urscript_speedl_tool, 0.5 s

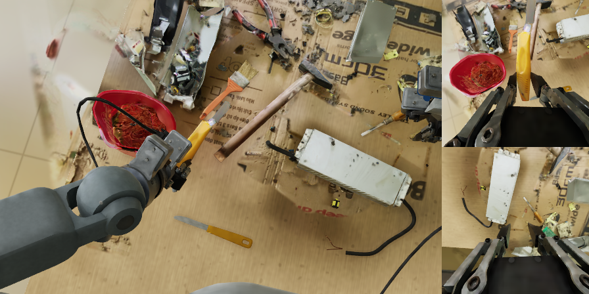R 383 1027 319, -8 100 0, 15 1 99, 39. L -74 1033 264, 28 85 44, 80 4 -60, 28. Camera 1192, 0 96 27, 100 0 0

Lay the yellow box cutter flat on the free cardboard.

speedl(in_tool([0.000, 0.000, 0.000, 0.00, 0.00, 0.00]), a=5) # right
rq_move(155) # right
speedl(in_tool([-0.019, 0.111, 0.009, -0.06, -0.11, 0.10]), a=5) # left
rq_move(255) # left
